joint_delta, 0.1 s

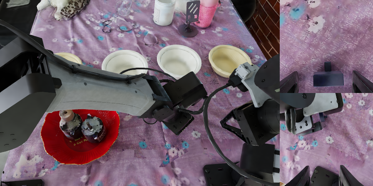R joints 60 34 54 -86 12 34, 85 -234 182, 38 24 -89, 41 -91 -7, 37. L joints -71 123 84 -23 -9 -15, 187 -160 14, 29 -39 -87, -81 -58 -1, 64. Camera -82 -6 557, 55 -8 -83, -9 -100 4

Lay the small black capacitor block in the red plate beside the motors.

R500500500500500500499 L497504502501501500495
